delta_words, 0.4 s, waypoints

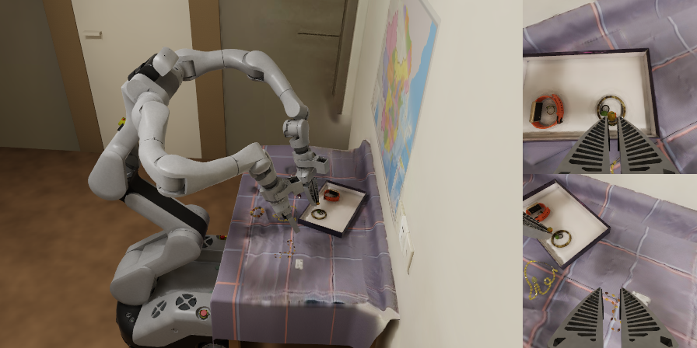R 123 1138 1319, 39 91 12, 31 0 -95, 29. L 220 1187 1532, 26 96 -12, -49 2 -87, 14. Camera 1255, 0 56 83, 100 0 0

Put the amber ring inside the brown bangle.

R tipaway 0 open 1 L right 8 down 18 near 13 tipnear 1 cw 1 tipright 1 close 4
